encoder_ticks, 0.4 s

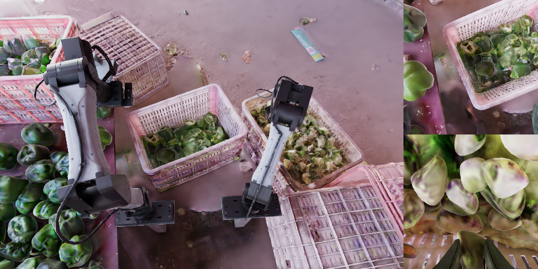R joints -25 138 94 -45 0 41, 396 -376 282, 1 -1 -100, -92 -40 -1, 20. L joints 12 78 98 -83 6 12, 280 233 665, 47 -1 -88, -3 -100 -1, 98. Camera -180 -18 1202, 51 -1 -86, -6 -100 -2
1766,3621,3114,1537,2050,2517,20,2186,2930,3168,1101,2115,2184,98

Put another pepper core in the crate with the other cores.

1760,3658,3108,1578,2048,2500,16,2186,2930,3168,1101,2115,2184,98
